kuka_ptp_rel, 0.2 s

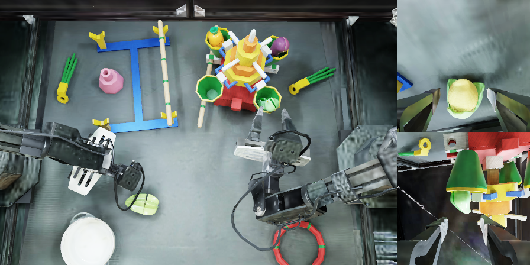R joints 20 14 34 -61 101 150, 94 -184 160, 98 -13 -17, 15 98 10, 42. L joints -4 5 41 7 63 13, 12 251 25, 13 32 -94, -92 39 0, 60. Camera -151 -21 908, 26 0 -97, 0 -100 0

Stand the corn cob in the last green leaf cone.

R: PTP_REL {A1 -0.02, A2 -0.01, A3 0.05, A4 -0.01, A5 -0.03, A6 0.01}
R: GRIP(41.1)
L: GRIP(20.7)
